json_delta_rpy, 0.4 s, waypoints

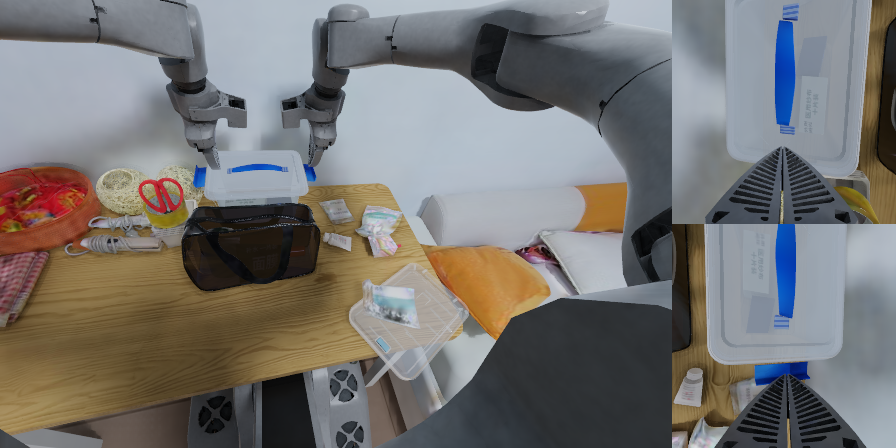R 531 -129 172, 26 1 -97, 97 4 26, 0. L 525 131 172, 26 1 -97, -96 -4 -26, 0. Base. Head -15 49. Camera -116 9 633, 64 -24 -73, -21 -97 13

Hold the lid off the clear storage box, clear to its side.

{"right": {"position": {"x": 1.5, "y": -2.4, "z": 22.0}, "rotation": {"roll": -0.3, "pitch": -0.1, "yaw": -0.3}}, "left": {"position": {"x": 1.5, "y": -2.4, "z": 18.0}, "rotation": {"roll": -0.6, "pitch": -0.3, "yaw": 0.2}}, "base": {"forward": -0.3, "left": 0.0, "turn_left": 0.0}, "head": {"pan": 0.0, "tilt": -0.1}}
